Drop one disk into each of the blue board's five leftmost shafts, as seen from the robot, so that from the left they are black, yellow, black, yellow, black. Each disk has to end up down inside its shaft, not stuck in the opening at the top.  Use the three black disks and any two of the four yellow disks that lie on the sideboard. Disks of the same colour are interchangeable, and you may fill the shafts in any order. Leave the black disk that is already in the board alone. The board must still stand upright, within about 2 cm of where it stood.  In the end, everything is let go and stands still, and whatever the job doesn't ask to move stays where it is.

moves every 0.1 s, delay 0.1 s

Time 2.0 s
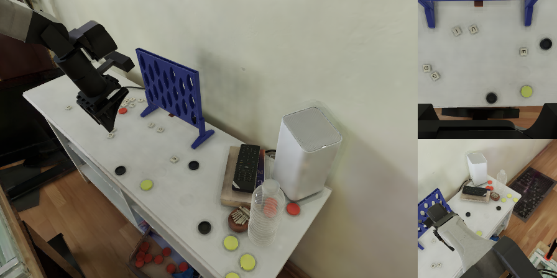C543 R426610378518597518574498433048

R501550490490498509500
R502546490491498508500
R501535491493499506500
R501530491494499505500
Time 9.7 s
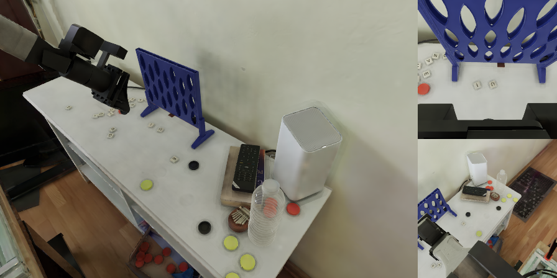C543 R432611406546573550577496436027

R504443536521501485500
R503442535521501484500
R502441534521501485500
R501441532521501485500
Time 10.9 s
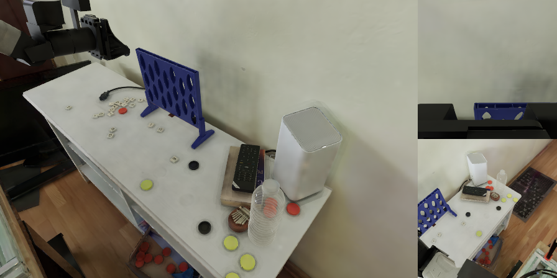C543 R435579432565518574575499434027

R500488504
R500488504
R500488504
R500489504
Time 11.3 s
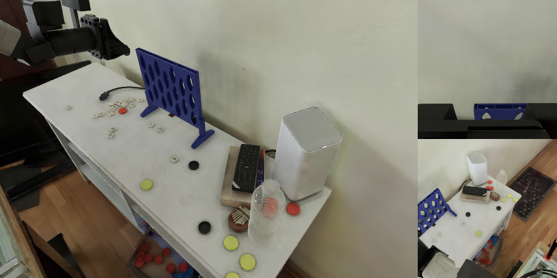C543 R435579432565518574575499434027

R501489503
R501490503
R501492502
R500494501
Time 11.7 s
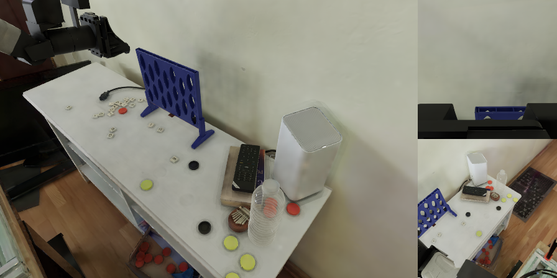C543 R435578433565517574575499434027

R500496500
R500497499
R500497499
R500497499
R500497499
R500497500
R500497500
R500497499
R500498499
hold
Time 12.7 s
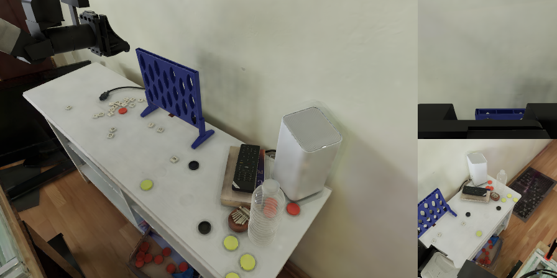C543 R435577433565516574575499434027

hold
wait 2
R504499503501500499500
R509496507503500498500
R514495513505500496500
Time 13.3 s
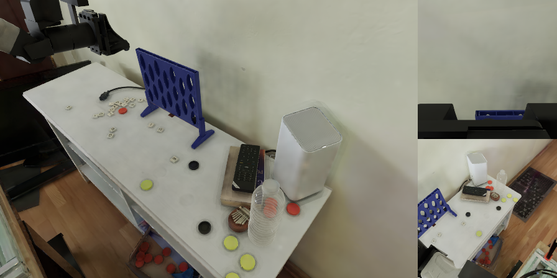C543 R435575433565514574575499434027

R517499519505500495500
R514513514
R513526511498500500500
R514526510498500499500
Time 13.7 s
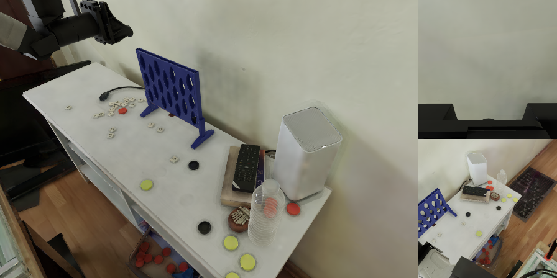C543 R439568439566503575575501434027

R514522510
R512524508498500499500
R509525507
R508528506497499500500
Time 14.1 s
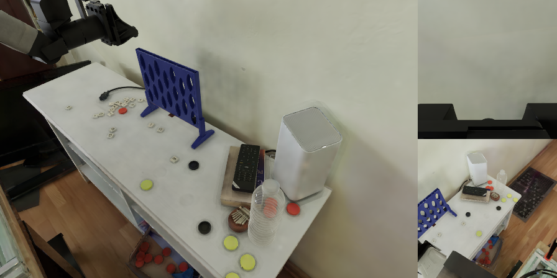C543 R441569441566498575575501434027

R507529505497499501500
R507528503497499501500
R506528502496500501500
R505529502496500501500
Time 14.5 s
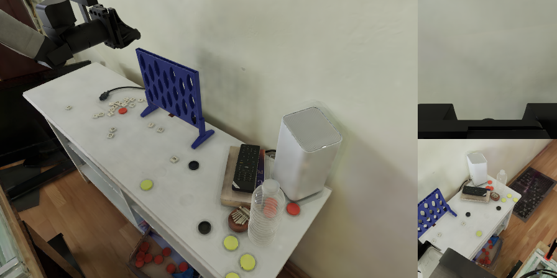C543 R442572442566497575575501434027

R504527502496500501500
R504525501496500502500
R504523501496500502500
R504522501496500502500
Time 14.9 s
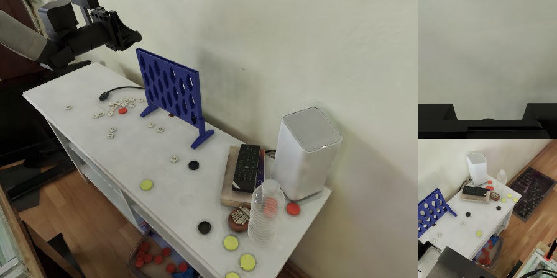C543 R443573443566497575575501434027

R504522501496500502500
R504522501496500501500
R503520500496500501500
R502512499
R501503500
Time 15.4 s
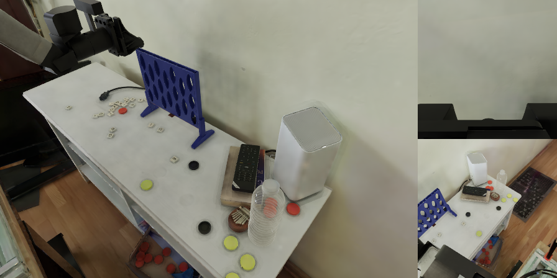C543 R443579443566500575575500434027

hold
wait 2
R500502500
R500505500500500501500
R500508500499500501500
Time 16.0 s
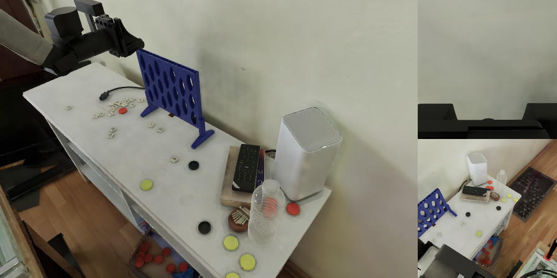C543 R443579443566500575575499434027

R500510500
R500508500
R500505500
hold
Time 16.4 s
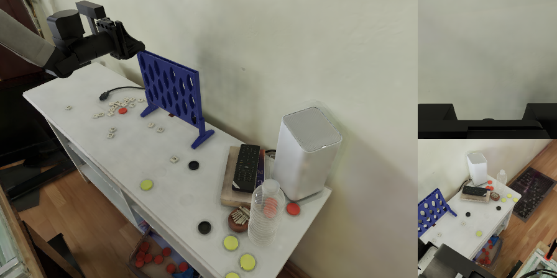C543 R443581443566502575575499434027

hold
hold
R500501500499500501522
R500501499499500501522
R500501500500500501514
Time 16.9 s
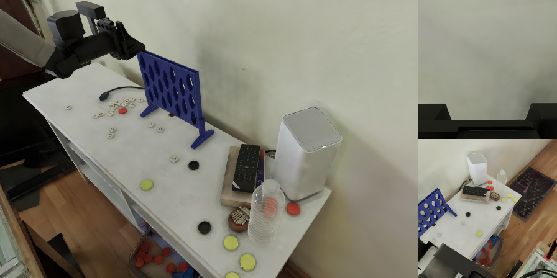C543 R443581443566502575575499434042

hold
hold
hold
hold
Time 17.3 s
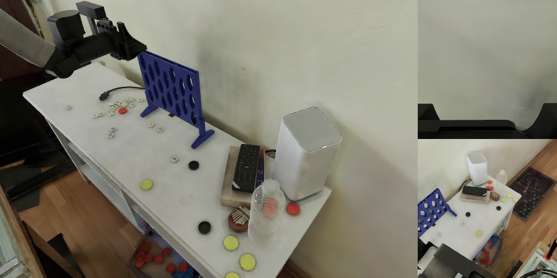C543 R443581443566502575575499434048

hold
R500495500501500499500
R500490500
R497484499503500498500
R495477498504500497500
R491471493505500496500
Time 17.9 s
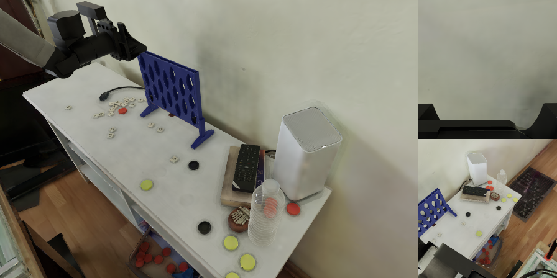C543 R443582443566502575575499434048

R487466488506500496500
R487469481502500499500
R490476476497500503500
R492490469491499508500
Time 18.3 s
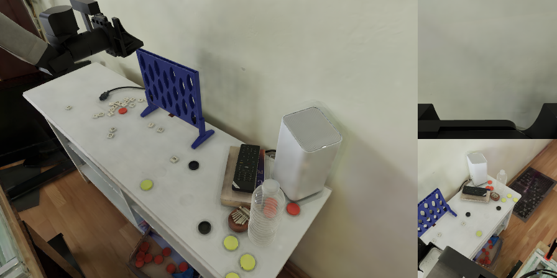C543 R442577440566502575575499434048

R495499461487499511500
R499507459487500511500
R500510462488499510500
R498508473492499507500
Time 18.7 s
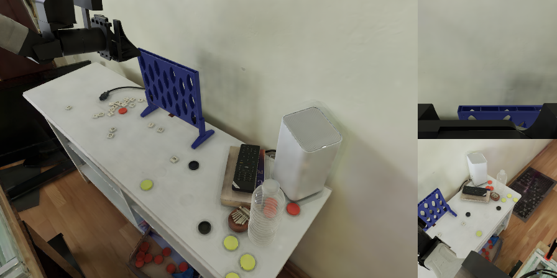C543 R442581428565525572574498433048

R497512473491498508500
R497515471490498508500
R499510474491498507500
R502508474491499506500
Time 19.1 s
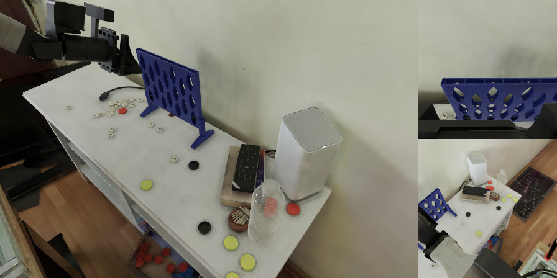C543 R443590418561543567574499433048

R502509474491498506500
R504503478493498504500
R507502478492498504500
R507506477491497505500
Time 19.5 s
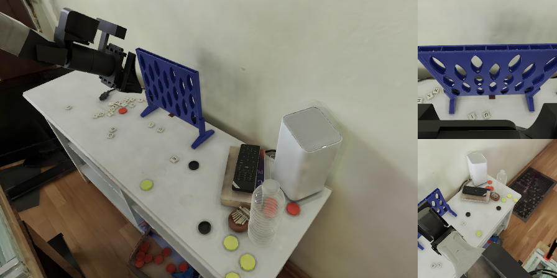C543 R443598408555560559574499433048

R507507480492497504500
R508514477490497505500
R506522475488497508500
R505523476488497508500
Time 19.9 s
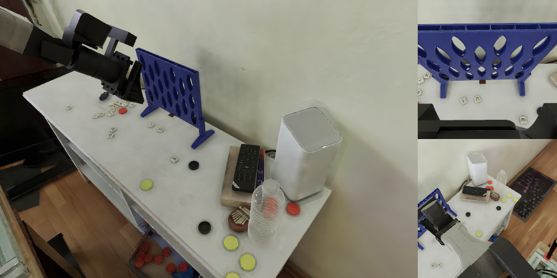C543 R445602399548571552574498433048

R506524474489498507500
R506523474489497507500
R506521475489497507500
R506523473488497508500
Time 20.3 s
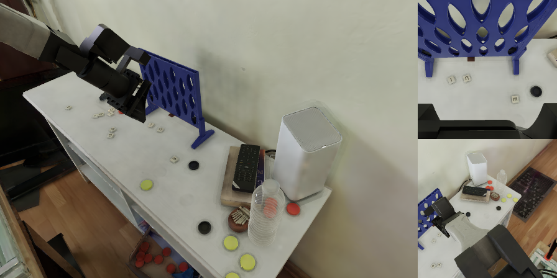C543 R446611389539583541574499433048

R506524472488497508500
R506522474489497507500
R506523471488497508500
R506524469487497509500
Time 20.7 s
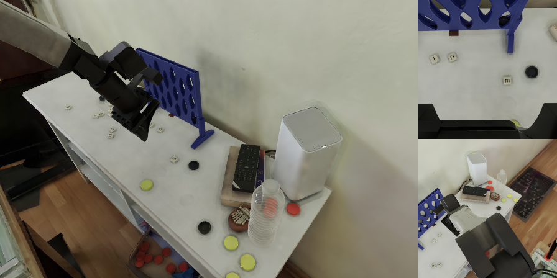C543 R446619379527592529574499433048

R507523472488497507500
R507524471488497507500
R506523472487497507500
R506521473488497506500
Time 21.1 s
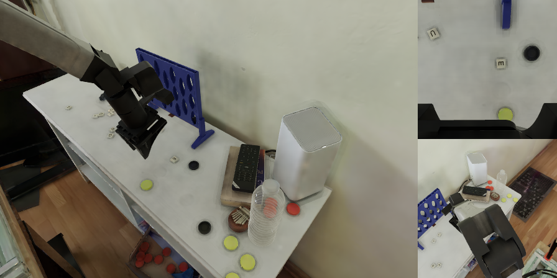C543 R447627370514597519575502434048

R506516479490497503500
R505513483491497503500
R504512486492497503500
R504512487492497503500
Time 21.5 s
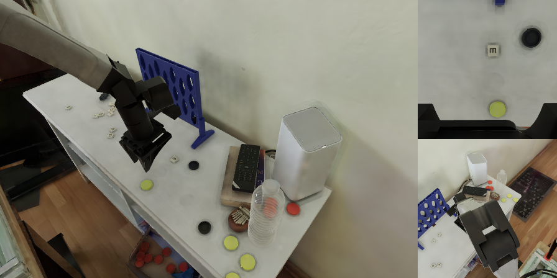C543 R447632364507599510575502434048

R502511487493498502500
R503510488493498502500
R502509489494498502500
R503509490494498502500
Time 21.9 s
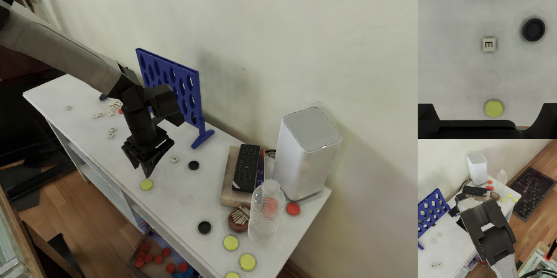C543 R448635362502600505576502435048

R502509489494498502500
R502507491495498501500
R501505493496498500500
R501502494497498499500
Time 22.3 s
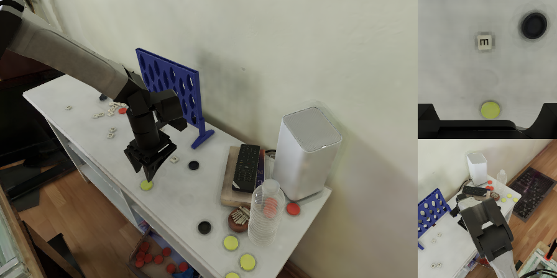C543 R448638360500600503576502435048

R501502495497498499500
R501502495497498500500
R500501495497499500500
R501502496
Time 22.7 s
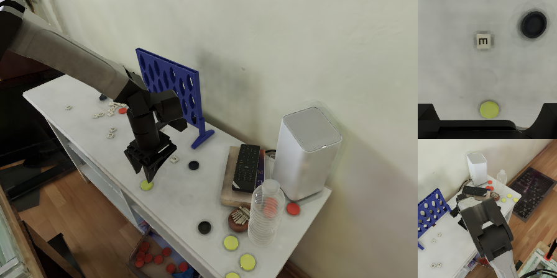C543 R448638360500600502576501435048

R500501497
R499501498
hold
hold
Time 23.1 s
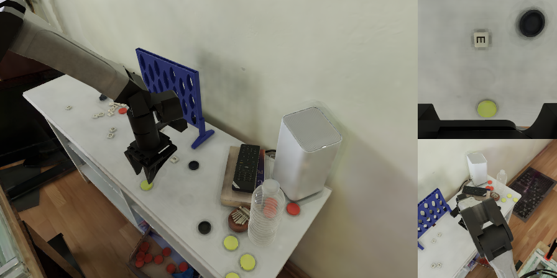C543 R449638359500600500577500436048

hold
R498504501
R498508501
R497513501
R497515502500499500500
R498513503
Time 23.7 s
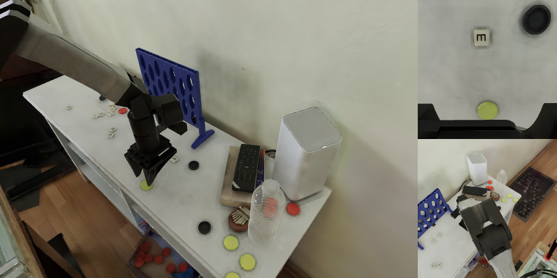C543 R448640359500600499577500436048

R497511502
R496511501
R496511501
R496509501
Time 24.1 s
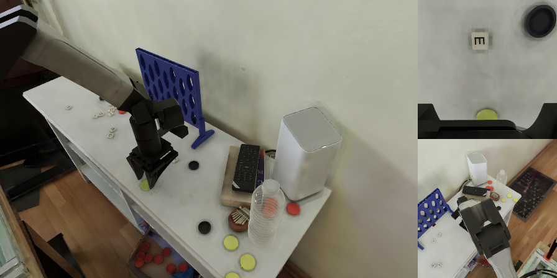C543 R449644359500600500577500436048

R496508501
R496506502
R496505502
R497504502
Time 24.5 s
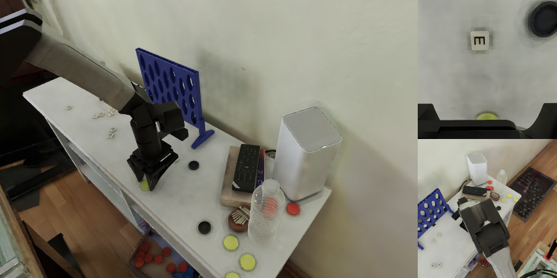C543 R449645359500600499577500436048

R497504501
R497505501
R497505502
R497505502
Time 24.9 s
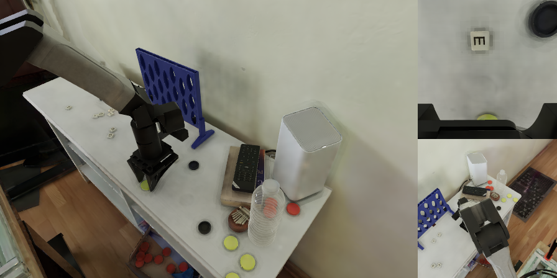C543 R448646359500600499577500436048

R497504502
R498503502
R497503502
R497503502
R497503502
R498503501
R498503501
R498502500
R498502500
R498503500500500500473
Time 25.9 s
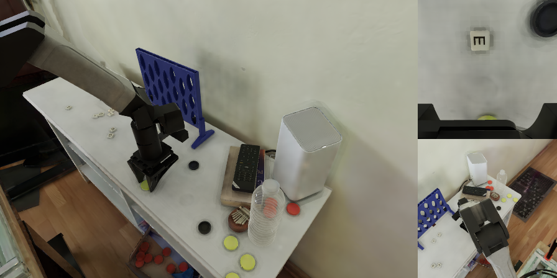C543 R448646359500600499577500436048

R498503500500500500473
R497502499500500501485
R497502499499500501493
R497503499499500501493
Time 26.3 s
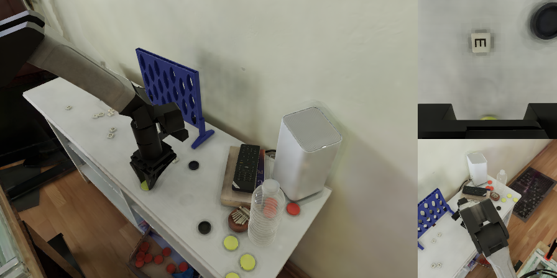C543 R449647359500600500577500436028

R497502499499500501493
R499499500500500500490
R502495501501500499490
R504489502501500498490
R506483504502500497490
R501476502501500499490
R496469500500500501490
R499461506504500497504
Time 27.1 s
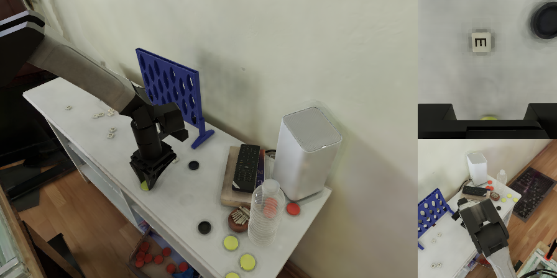C543 R448646359499600499577501436028

R506456514508500491500
R509446528514501485490
R510440540519501481490
R505437550522500482504
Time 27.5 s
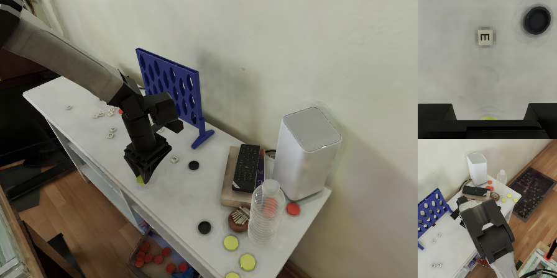C543 R448638360506600504577498436028

R501437554523500483500
R498440554523501484490
R495442553523501485490
R493442552523501486504
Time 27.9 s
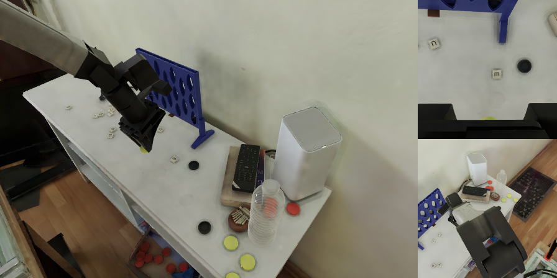C543 R450622376528593525577494437028

R492441551523501486500
R492440549523501486490
R491440547523501486490
R490441546523501487504
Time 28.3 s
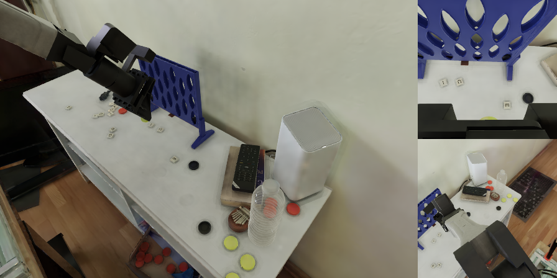C543 R451608392544578544576493436028

R489442544522500487500
R489443543522500487490
R489443540522501487490
R490445539522501487504
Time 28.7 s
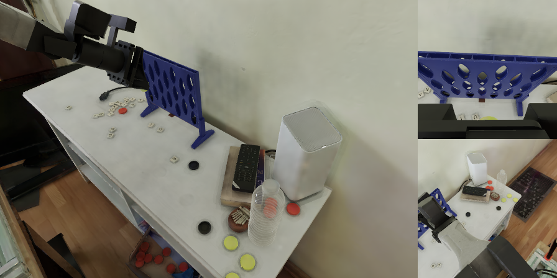C543 R450593408555557561577494436028

R491447537521501487500
R492452537521501488490
R493456536520501488490
R497470535519502489504
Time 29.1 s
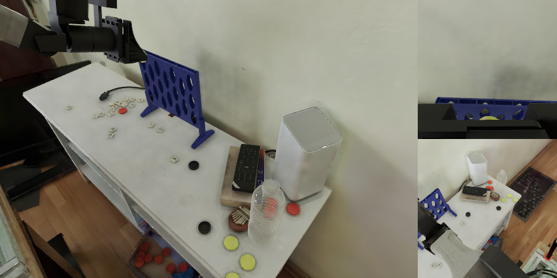C543 R449578423562530572576496436028

R499488532515502492500
R500506521508502498490
R502510518507501498490
R504500518511501495504
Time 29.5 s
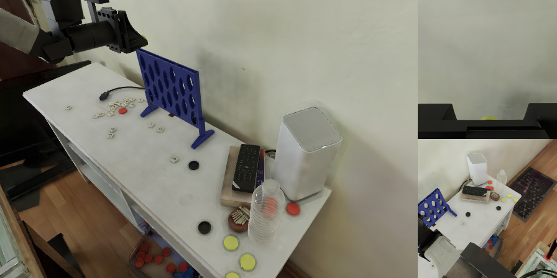C543 R449574433565511575576497435028

R502497516509501495500
R499504511505500499490
R499503507503500500490
R499500505503500500504
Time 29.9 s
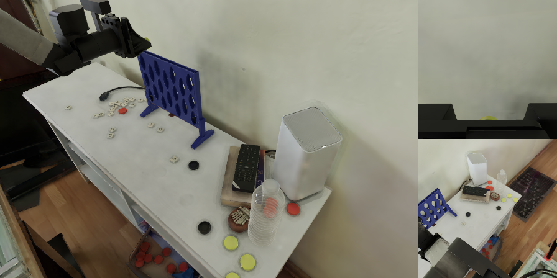C543 R450577436566502575575498434028

R499501504
R498500504502499501490
R497502504
R497503503502499501504
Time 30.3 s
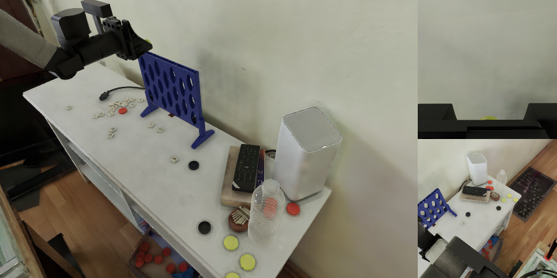C543 R451578436567501575575498433028

R497506503
R497506503501499502490
R496505502
R496501502501499502504
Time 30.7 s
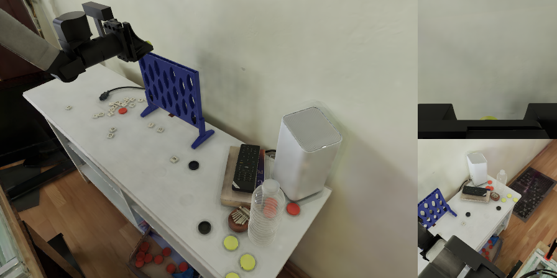C543 R451580436567500575575498433028

R496500502
R496500502501499501490
R496500502
R497500502500499501504
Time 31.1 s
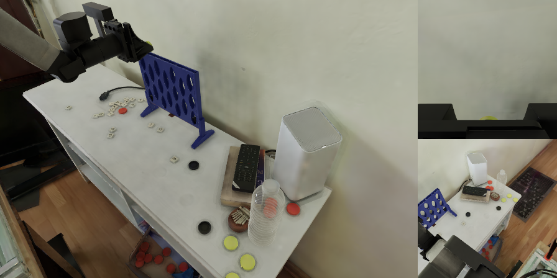C543 R451580437567500575575498433028

R497500501
R498500501500499501490
hold
R499500500500500501504
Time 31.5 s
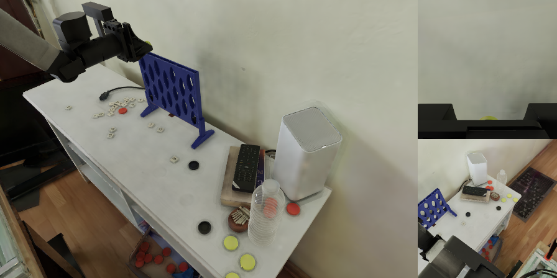C543 R450580437566500575575499434028

hold
R500498500500500500490
R500498500
R500497500500500499504
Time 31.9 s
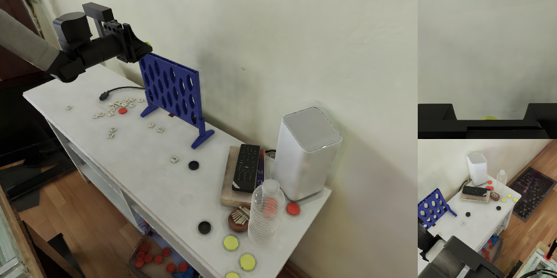C543 R450581437566501575575500434028

R500500500
R500502500499500500500
R500505500499500500490
R500507500
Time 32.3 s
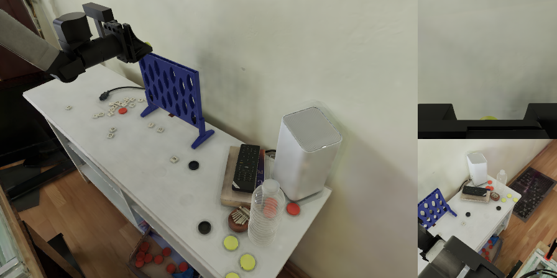C543 R450581437566501575575500434028

R500506500499500500504
R500506500
R500505500
R500505500499500500490
